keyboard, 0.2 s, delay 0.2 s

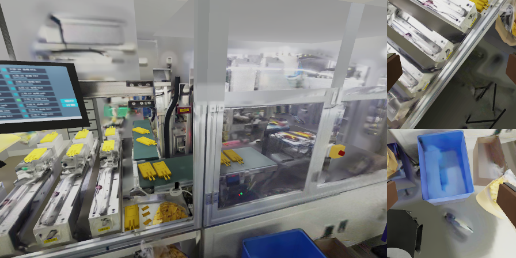R 536 129 130, -2 83 56, 100 0 3, 74. L -461 193 380, 1 84 55, 78 34 -53, 74. Base. Head 0 19. Camera 749, 0 33 94, 100 -1 0

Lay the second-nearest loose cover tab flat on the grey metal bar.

B 9 0 -1.1
